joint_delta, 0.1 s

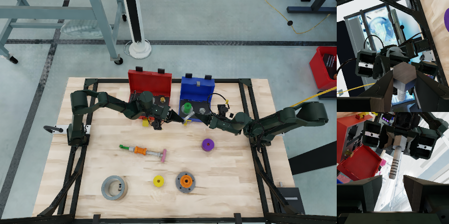R joints -5 72 8 63 15 60, 75 -130 181, 35 94 -1, -46 18 87, 34. L joints 18 115 55 57 39 110, 53 -57 169, -37 -93 -5, 29 -7 -95, 22. Camera -304 10 1007, 43 -1 -90, 0 -100 1

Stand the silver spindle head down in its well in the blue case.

R500500500500500500501 L533527504556519602478
